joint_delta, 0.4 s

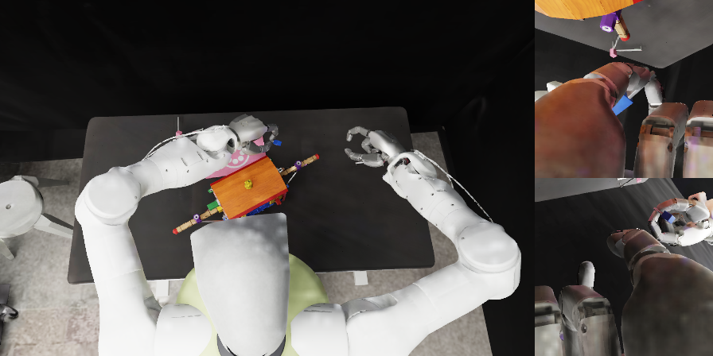R joints 113 -65 -54 85 -44 -16 27, 513 -295 208, 24 75 -62, -97 23 -10, 26, tips -41 -75 199, -37 -107 197, -20 -74 103, 1 -77 96, 20 -84 87. L joints 105 -20 -38 77 -61 -16 5, 535 -65 197, 4 -54 -84, 90 -34 26, 1, tips -38 88 191, -38 96 191, -20 74 102, 0 76 96, 18 82 86. Camera 58 -20 1217, 33 -2 -94, -3 -100 1

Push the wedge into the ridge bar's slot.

R474488555514479508497502t500500500i500500500m500500500 L486515518501528491470499t500500500i500500500m500500500
